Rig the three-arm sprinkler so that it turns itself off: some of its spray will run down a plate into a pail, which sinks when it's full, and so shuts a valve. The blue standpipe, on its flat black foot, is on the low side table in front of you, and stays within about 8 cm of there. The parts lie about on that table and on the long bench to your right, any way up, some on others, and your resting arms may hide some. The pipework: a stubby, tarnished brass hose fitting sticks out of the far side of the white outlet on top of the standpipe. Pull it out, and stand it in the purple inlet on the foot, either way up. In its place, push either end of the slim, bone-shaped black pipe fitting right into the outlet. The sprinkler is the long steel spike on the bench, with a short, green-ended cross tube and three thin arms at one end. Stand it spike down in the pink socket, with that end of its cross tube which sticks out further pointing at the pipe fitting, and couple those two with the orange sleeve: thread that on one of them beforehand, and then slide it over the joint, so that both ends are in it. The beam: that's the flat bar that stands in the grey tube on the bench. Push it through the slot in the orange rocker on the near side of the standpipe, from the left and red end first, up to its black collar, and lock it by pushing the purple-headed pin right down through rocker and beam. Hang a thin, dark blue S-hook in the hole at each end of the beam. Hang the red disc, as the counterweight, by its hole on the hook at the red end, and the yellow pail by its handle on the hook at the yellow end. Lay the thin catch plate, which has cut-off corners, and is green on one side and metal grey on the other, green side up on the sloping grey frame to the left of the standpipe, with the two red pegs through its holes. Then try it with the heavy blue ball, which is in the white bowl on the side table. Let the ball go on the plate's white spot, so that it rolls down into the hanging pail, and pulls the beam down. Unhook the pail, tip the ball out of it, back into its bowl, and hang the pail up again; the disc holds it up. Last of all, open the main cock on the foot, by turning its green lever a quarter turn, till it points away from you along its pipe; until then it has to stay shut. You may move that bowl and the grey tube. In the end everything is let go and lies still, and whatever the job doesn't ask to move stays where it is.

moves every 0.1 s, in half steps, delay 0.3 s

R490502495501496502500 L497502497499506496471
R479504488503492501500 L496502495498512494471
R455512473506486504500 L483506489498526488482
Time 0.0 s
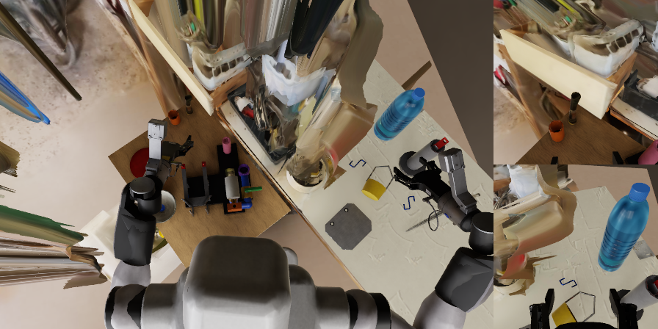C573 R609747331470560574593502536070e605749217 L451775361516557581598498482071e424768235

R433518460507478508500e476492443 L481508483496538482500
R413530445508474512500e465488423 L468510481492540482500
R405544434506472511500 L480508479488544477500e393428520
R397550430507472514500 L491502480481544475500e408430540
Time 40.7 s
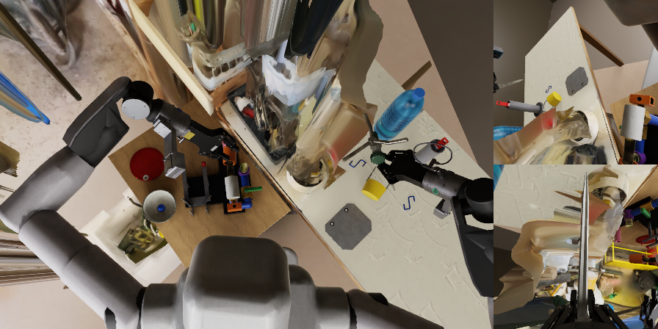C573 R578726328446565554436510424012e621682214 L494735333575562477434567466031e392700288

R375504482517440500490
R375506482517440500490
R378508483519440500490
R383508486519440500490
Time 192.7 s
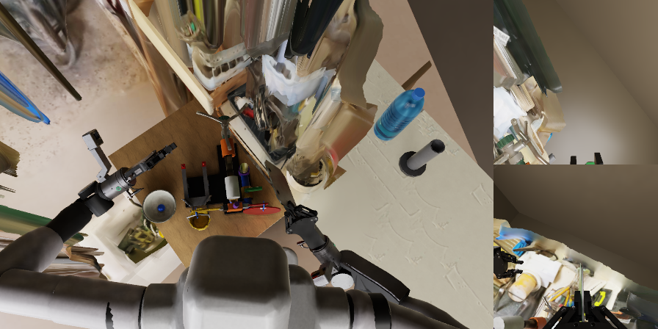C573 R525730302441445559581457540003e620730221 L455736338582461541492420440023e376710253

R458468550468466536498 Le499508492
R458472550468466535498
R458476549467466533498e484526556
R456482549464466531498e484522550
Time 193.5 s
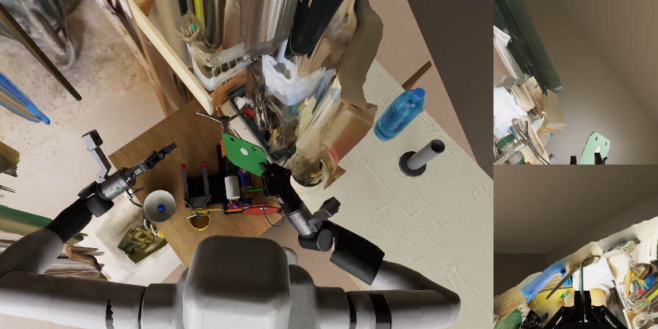C573 R510721325443447563555532577003e614743243 L455736338582461542492420440023e376711252

R451522540459462516498e478520527
R454532533464466512498e479520520
R462536526469470509498
R472532516478480503498
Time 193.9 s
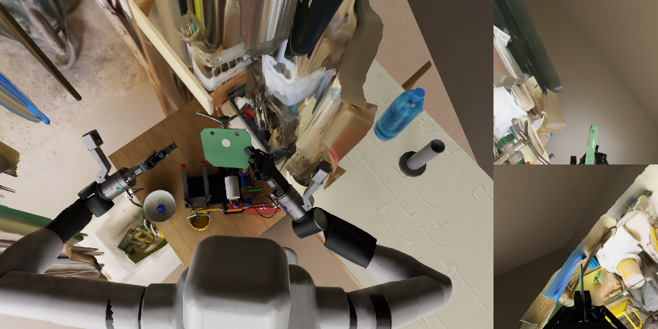C573 R500724335434457561526564573003e611745252 L455736338582461541492420440023e376711252

R484518508488488502498
R490508501494494502498
R496502501
R497500499
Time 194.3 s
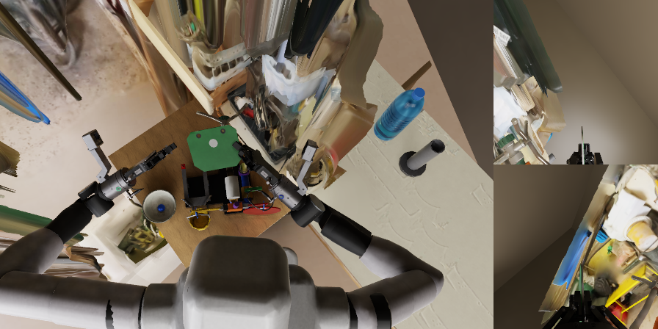C573 R493731339425465556510578561003e608747256 L455736338582461541492420440023e376711252

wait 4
L509498501
L519498500
L530494502
L539494503
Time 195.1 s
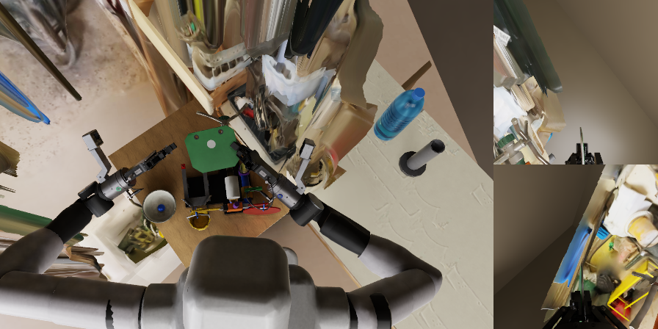C573 R492732339424466556508579560003e608748256 L456736338582461542492420440023e376711252

L541490503
L541490503
L534492501
L528492501
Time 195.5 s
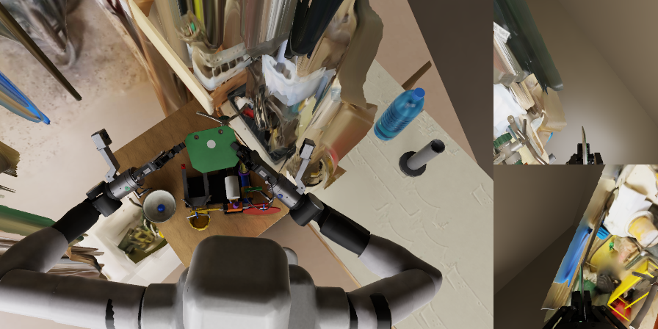C573 R492732339424466556508579560003e608748256 L462736339582461542492420441023e377713253

L513494502501500497477
L504496501502500499477
L499498503502500499488
hold
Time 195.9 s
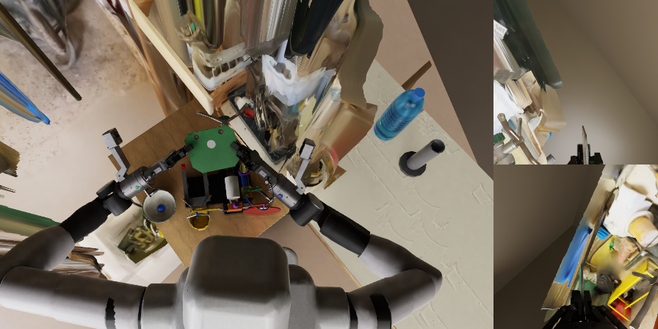C573 R492732339424466556508579560003e608748256 L469735339582461541492420441018e377715255

hold
hold
hold
hold
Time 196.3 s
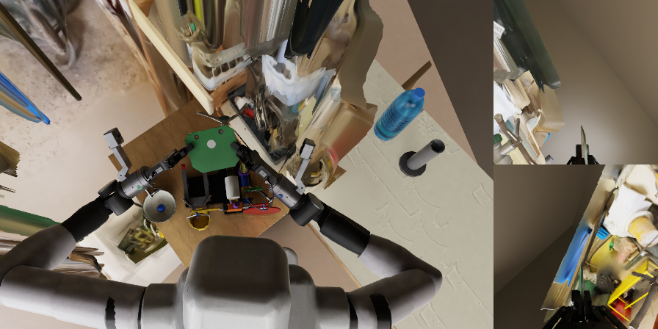C573 R492732339424466556508579560003e608748256 L469735339582460541491420440003e378715255

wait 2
R500502500500498500522
R500502500500498500522
R503502501500500500517
R503502501
R501504504
R501504504
R501504502
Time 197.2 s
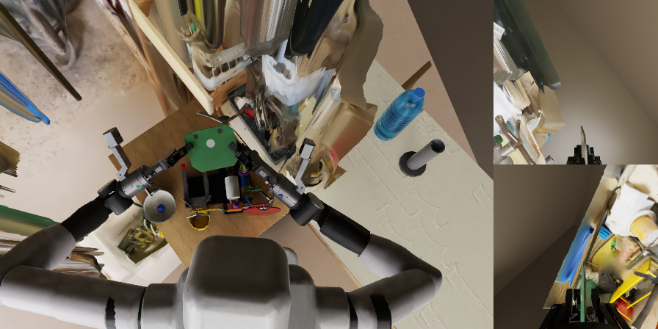C573 R492731339424465555507579561023e608747256 L469735339582460541491420440003e378715255

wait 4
R515502499
R527502499
R553500494
R571502490
R562512476504498492500 L490506501497500503498
R542520462508496487500 L480512503
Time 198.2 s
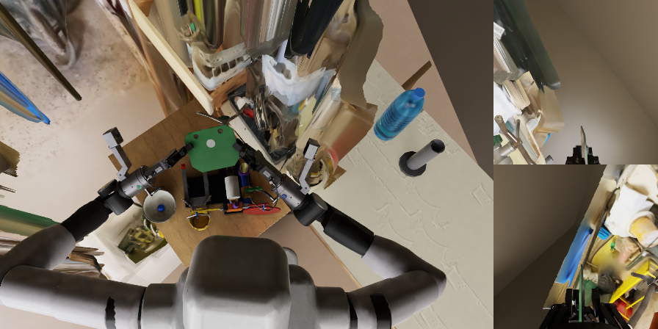C573 R496731339424465555507579561024e611745255 L469735339582460541491420440003e378715255

R534532439516492480500 L454526508492498507498
R534544422522490473500e534444458 L434542512487498511498
R543562415527490463500e536430458 L422556508478498510498
R552572412532492459500 L422564502473500507498
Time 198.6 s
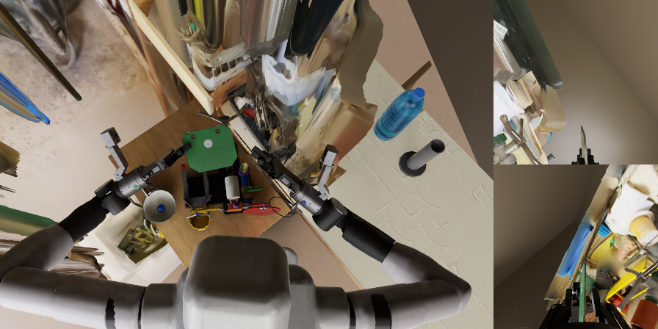C573 R507733332421466551510575565024e619735248 L466736339583462542493419442003e377714254

R553584420530494453500 L444572492470504504498
R550594430530496452500 L466572487468506500498
R539602436529496450500 L490584478468508499498
R531610438527498448500 L506596475468508499498
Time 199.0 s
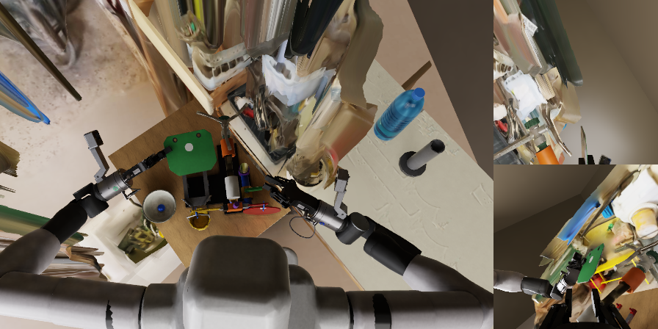C573 R515745315410478539522553582024e625721242 L452747340585474546497411455003e376711252

R518610443524498454500 L514602478475506502498
R509612446520498455500 L511600483481504507498e513548506
R501594455515500463500 L507596491486502509498e514548504
R495576461510500473500 L502590495491500510498
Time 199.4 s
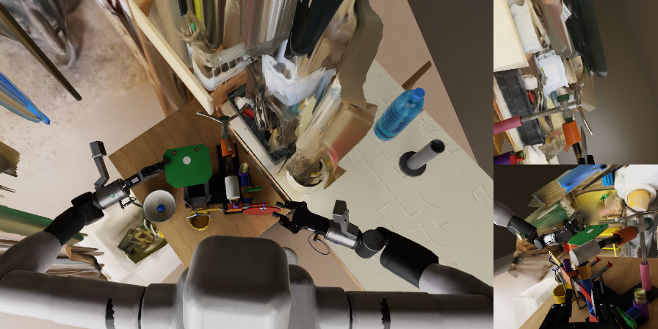C573 R522766302406504534534522591024e628710240 L450764336587484546495403475003e377714253

R493550473507500483500 L502566499494500506498
R496532482502500489500 L499542503
R497514492 L499520503
R497504499 L500510500
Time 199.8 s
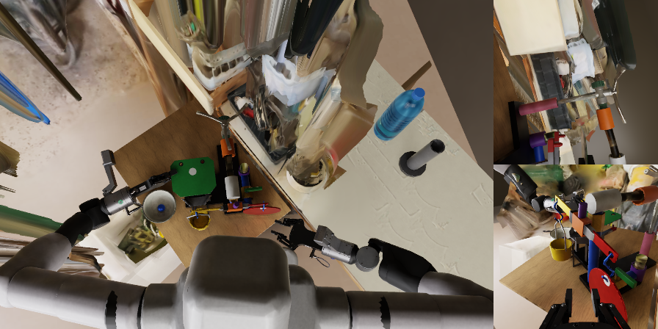C573 R522784293409523535536502593024e628711239 L452782335589493545501401483003e379722255

L501504497
hold
hold
hold
